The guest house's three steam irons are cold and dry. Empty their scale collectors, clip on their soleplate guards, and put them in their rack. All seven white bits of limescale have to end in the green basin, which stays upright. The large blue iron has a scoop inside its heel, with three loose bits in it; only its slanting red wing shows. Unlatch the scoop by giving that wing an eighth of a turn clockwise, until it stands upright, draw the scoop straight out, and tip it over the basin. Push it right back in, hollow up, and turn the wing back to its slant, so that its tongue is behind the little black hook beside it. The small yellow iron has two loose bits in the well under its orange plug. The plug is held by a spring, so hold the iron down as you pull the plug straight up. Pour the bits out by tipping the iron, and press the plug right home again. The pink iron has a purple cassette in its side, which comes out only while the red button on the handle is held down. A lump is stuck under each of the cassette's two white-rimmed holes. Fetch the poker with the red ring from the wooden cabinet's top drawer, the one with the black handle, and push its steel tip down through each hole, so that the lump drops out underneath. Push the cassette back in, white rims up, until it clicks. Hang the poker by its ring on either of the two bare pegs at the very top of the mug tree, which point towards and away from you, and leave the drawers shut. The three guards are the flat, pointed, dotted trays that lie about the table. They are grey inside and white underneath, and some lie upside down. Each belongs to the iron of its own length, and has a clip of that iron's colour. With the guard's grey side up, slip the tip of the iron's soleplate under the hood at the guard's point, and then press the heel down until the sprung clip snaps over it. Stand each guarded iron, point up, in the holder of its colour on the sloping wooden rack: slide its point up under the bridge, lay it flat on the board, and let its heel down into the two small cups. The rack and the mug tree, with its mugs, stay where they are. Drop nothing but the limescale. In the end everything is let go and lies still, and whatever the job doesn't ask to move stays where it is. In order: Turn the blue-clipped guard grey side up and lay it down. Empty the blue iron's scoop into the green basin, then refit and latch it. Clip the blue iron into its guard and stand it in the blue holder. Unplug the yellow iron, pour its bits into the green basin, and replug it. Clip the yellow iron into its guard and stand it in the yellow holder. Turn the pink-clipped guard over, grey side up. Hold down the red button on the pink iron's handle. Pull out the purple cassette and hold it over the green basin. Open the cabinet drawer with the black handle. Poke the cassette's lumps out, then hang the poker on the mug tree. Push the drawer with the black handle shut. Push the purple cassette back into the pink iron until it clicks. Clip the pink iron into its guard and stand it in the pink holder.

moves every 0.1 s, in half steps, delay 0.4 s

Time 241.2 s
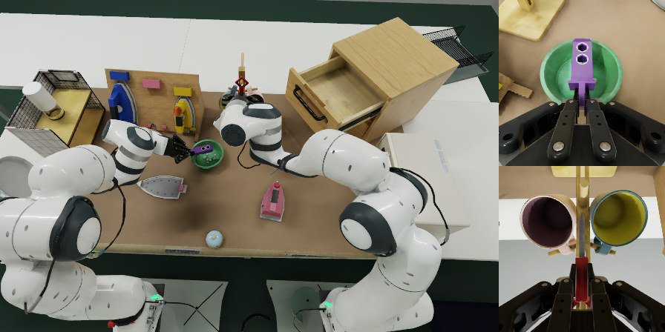C561 R495698434504549587400499505016e575641299 L445744396564574521530501405008e402631284

R497502514504498498490
R495500512504498498490
R497498510506498498490
R497498508506498498490
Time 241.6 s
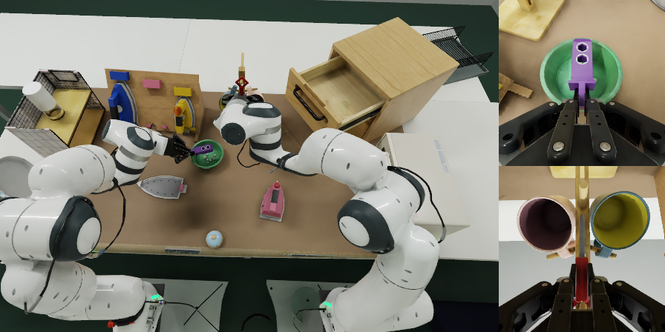C561 R495699436504549587400499505016e575642300 L445744396564574521530501405008e402631284

R497498508
R498498506
R498498504
hold
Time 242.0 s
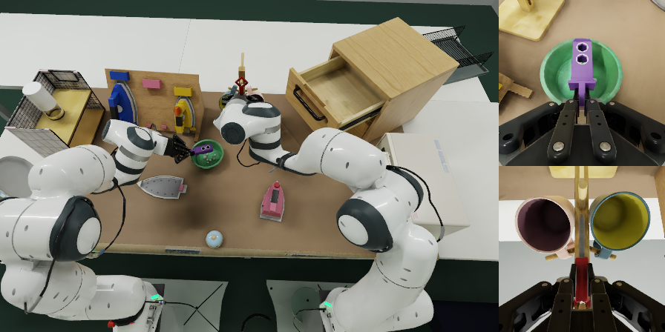C561 R495700436504549587400500504016e575642301 L445744396564574521530501405008e402631284

hold
hold
hold
R500500500500500500514
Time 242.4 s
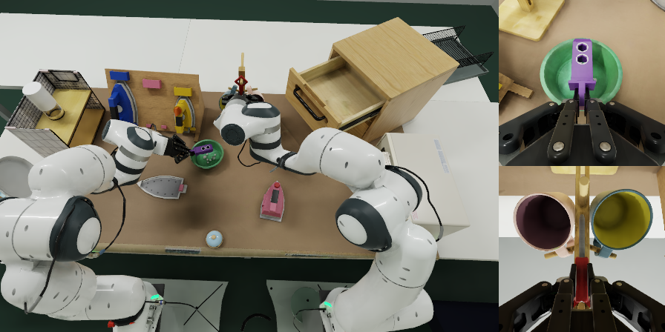C561 R495700437504547588400501504016e575643301 L445744396564574521530501405008e402631284

R500502498500500498514
R500502498500500498514
R500502498498500498509
hold
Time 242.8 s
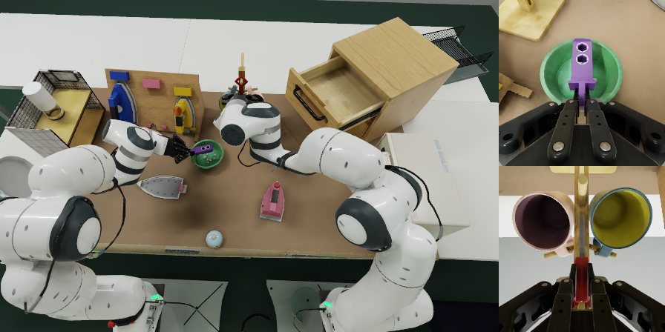C561 R495699437504547588400500504016e574643301 L445744396564574521530501405008e402631284

hold
R503496488
R502490478
R501476450
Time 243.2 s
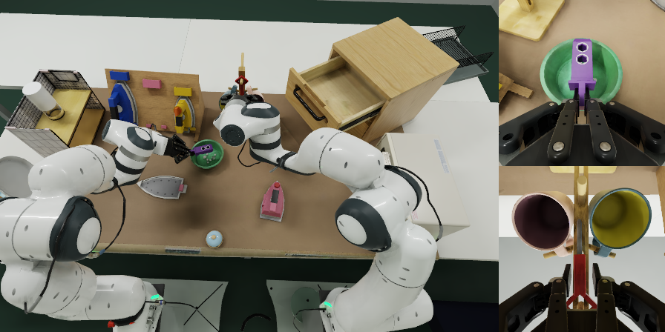C561 R495699437504547588400500504030e574643301 L445744396564574521530501405008e402631284

R503462424
R535458396480508505500
R569460376461516509500
R617468372447528508500
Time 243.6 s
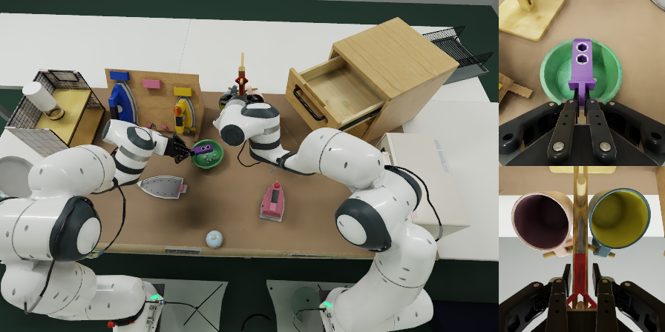C561 R494699437503547588400500504030e574643301 L445744396564574521530501405008e402631284

R651478372441536506500
R674500388452546497471
R681520400465552490471
R681544430489556479471
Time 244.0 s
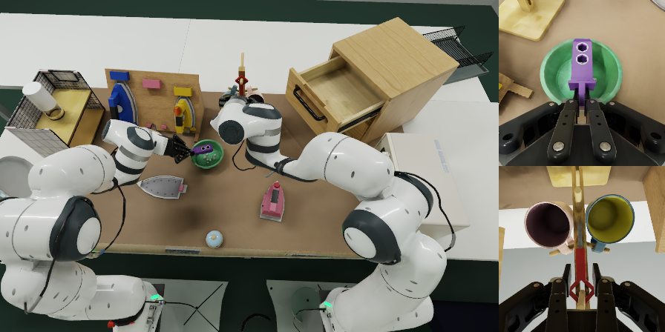C561 R494695428503554584400496506030e575638294 L445744396564574521530501405008e402631284

R677562456510558473485
R667570489534552468500
R655574515552546466500
R632566529556534470500
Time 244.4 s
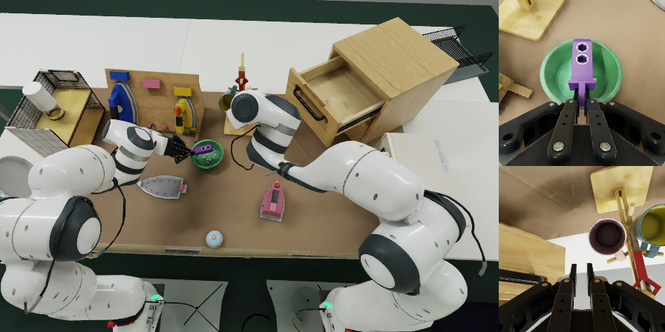C561 R519691414521573565406498533008e580630280 L445744396564574521530501405008e402631284

R612560538552524475499
R594540538535514484499
R584520536519508491499
R570502527508504497499
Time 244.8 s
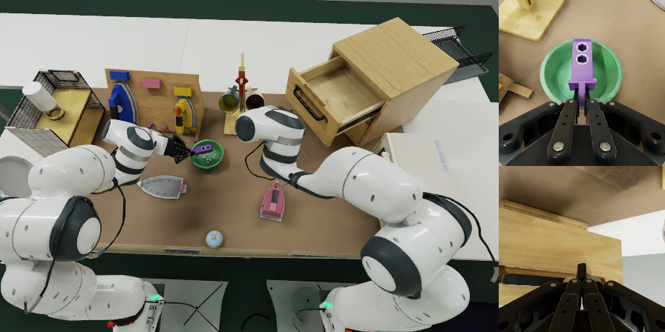C561 R544700414550556567418505557001e581630279 L445744396564574521530501405008e402631284

R559494522
R556496526
R570496533
R593496546
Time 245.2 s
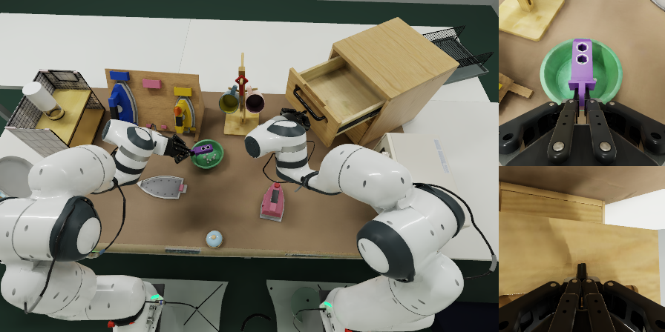C561 R559707421559539570423501564001e581632285 L445744396564574521530501405008e402631284

R612496558
R624496565
R630498567
R628500569
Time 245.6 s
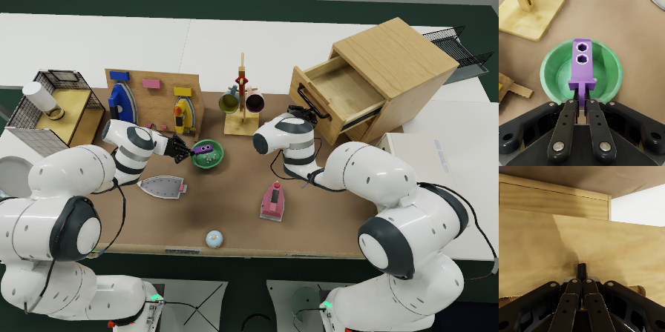C561 R564707424560538571424501564001e582632286 L445744396564574521530501405008e402631284

R624502569
R608504562
R594504555
R575506545
